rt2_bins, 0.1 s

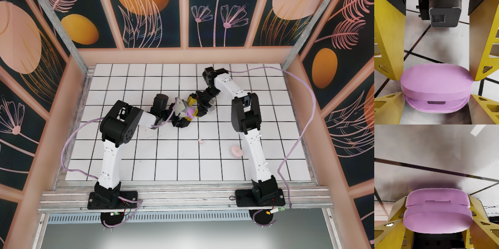R 424 -35 41, -26 64 -72, -93 -36 1, 59. L 414 -11 13, 31 -83 -47, -94 -35 0, 58. Camera -164 1 953, 48 -1 -88, -2 -100 0

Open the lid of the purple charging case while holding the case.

0 128 128 128 128 128 128 101 128 128 128 128 128 128 115
